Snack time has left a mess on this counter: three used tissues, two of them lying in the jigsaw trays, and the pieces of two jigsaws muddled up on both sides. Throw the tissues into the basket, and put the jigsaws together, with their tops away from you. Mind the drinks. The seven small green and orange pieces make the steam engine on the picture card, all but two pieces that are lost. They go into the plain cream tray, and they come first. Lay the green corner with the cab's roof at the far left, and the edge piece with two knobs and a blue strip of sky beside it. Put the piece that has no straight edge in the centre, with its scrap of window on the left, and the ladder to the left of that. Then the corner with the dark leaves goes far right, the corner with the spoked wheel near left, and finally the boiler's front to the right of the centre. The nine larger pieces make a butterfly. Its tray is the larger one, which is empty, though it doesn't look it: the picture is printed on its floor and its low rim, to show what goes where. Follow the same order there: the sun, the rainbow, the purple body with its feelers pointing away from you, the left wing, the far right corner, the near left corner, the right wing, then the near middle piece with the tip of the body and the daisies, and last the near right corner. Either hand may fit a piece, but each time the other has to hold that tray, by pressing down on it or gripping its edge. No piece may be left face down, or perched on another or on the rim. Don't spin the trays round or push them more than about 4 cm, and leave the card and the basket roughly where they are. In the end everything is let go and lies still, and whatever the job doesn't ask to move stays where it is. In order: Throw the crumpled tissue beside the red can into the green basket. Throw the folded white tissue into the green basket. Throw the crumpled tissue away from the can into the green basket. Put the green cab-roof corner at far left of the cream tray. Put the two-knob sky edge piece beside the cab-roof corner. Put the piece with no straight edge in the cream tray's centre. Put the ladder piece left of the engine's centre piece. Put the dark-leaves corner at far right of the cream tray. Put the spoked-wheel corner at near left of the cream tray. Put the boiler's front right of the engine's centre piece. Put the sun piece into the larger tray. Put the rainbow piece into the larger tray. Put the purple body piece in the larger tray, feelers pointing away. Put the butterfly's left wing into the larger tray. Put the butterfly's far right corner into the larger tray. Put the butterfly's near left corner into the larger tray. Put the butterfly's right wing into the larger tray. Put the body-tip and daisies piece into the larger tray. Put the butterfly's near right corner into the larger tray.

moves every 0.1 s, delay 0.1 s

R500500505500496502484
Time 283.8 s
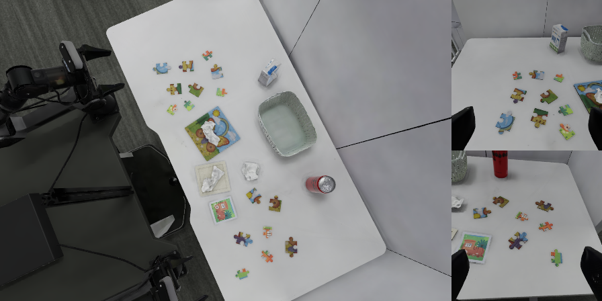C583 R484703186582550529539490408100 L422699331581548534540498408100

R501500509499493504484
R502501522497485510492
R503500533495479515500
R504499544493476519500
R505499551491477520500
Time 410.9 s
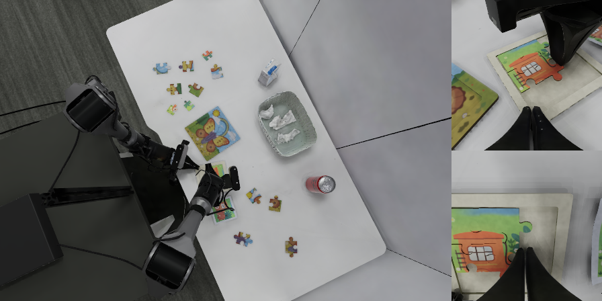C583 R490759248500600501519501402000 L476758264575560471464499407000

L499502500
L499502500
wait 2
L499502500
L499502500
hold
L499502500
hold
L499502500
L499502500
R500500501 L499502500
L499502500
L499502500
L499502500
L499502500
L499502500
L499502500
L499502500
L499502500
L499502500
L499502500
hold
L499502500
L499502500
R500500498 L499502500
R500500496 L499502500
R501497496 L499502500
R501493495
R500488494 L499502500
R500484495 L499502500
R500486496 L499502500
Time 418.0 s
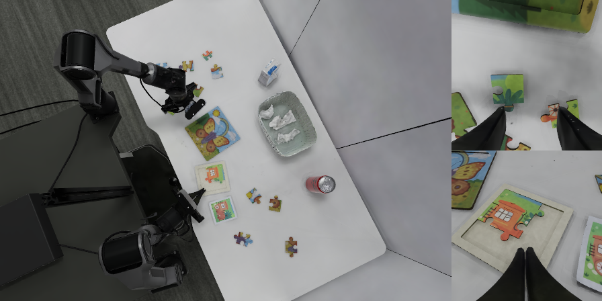C583 R483754243563553557566503425000 L460755321489599499428492431043

R500500498 L524495502500500489500
R500500498 L524495502500500489500
R500500498 L525494502500500488500
L522494501500500490500
L517495501500500492500
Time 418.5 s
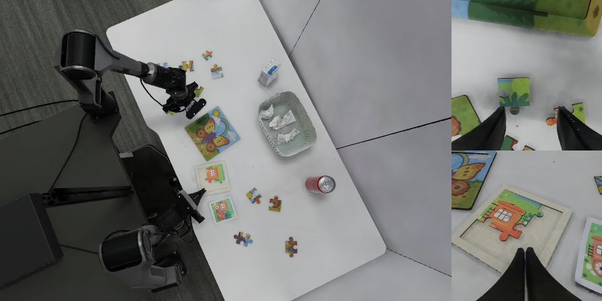C583 R483754242563552557567501425000 L463755321494600499427495431043

L511496500500499495500
L505497500500500497500
L502498500
hold
hold
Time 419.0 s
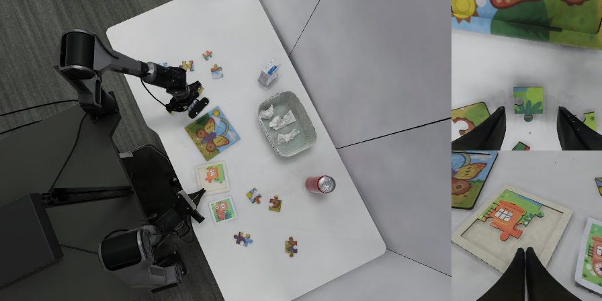C583 R483754242563552558567501426000 L466754322499600499427499431043

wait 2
R498505495497501502500 L502506500500499500500
R496511491494501504500 L504512500
R496514489493501505500 L503515500
R496514489493501505500 L501517500
R497512491494501504500 L499515500
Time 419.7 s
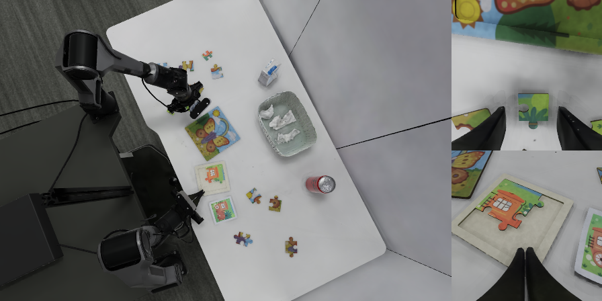C583 R481757240561557555567500426000 L468757322501600500427500431043

R497511492495501504500 L497513500
R498508494496501503500 L495510500
R498507494497501502500 L495508499
R498507494497500502500 L494507499500499503500
R498506494497500502500 L494507500500499503500
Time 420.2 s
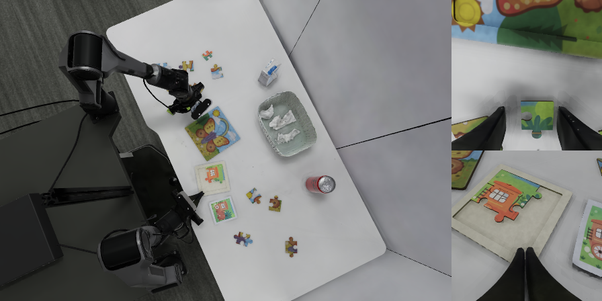C583 R481758239561558554567500426000 L468758322501600500427501431043

R498506494496501502500 L495507500500499503500
R499507495496501502500 L495507500500499503500
R498506495496500502500 L495505500
R499505496497500502500 L497503500
R499505496497501502500 L498501500
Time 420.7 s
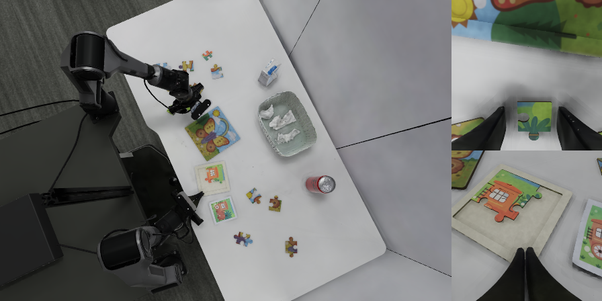C583 R481758239561558555567499426000 L467760322499600500428499431043

R499504496498501502500
R498504497
R498504497
R499504497
R499504497
R499504497
R499504497
R499504497
R499504497
R499504497
R499504497 L500501500500500500482
R499504497 L500501500500500500482
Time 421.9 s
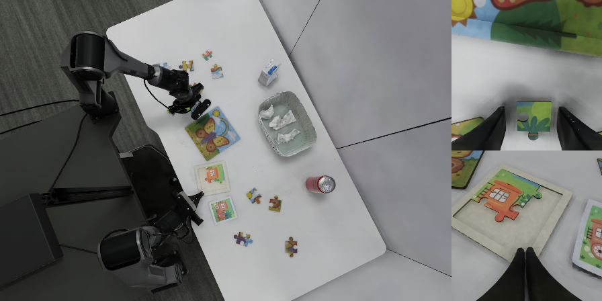C583 R481758239560558554567499426000 L467760322499600499428499430036

R499504497 L500500500500500500490
R499504497
R499504497
R499504497
R499504497 L501494500
R499504497 L501487500
R499504497 L503477495500499496500
R499504497 L507466490500497491500
R499504497 L514470476499493492500
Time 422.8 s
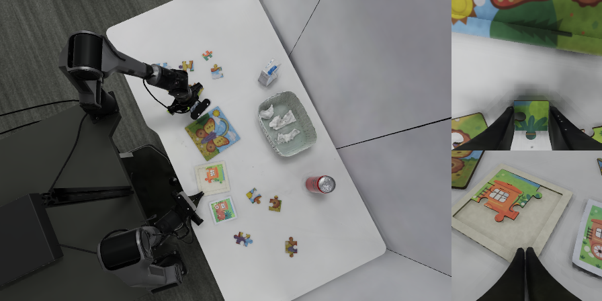C583 R481758239560558554567499426000 L468756321502600499430501429028

R499504497 L517480464497490496500
R499504497 L521489451496485500500
R499504497 L525492444496481501500
R499504497 L525496439495478502500
R499504497 L525496437495476502500
